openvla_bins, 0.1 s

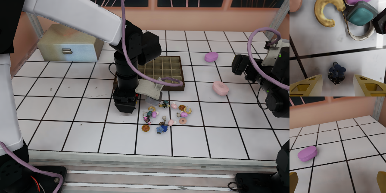R 360 -111 610, 14 -54 83, 98 19 -4, 93. L -46 26 594, 1 68 73, -17 72 -67, 31. Camera 468, -1 -69 -72

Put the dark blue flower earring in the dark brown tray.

128 128 128 128 128 128 255 128 129 130 128 128 128 83
